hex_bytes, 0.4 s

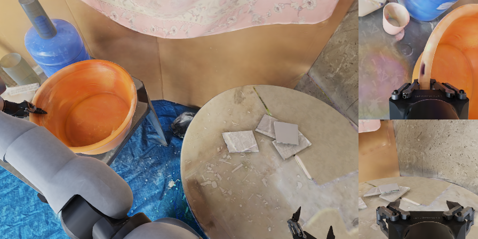R 454 822 84, 54 24 80, 82 2 -57, 102. L -577 841 488, 34 87 34, 87 -44 24, 18. Camera 960, 0 88 48, 100 0 0

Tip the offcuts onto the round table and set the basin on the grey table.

8008008008008008000007B97579417D48047F2FFF
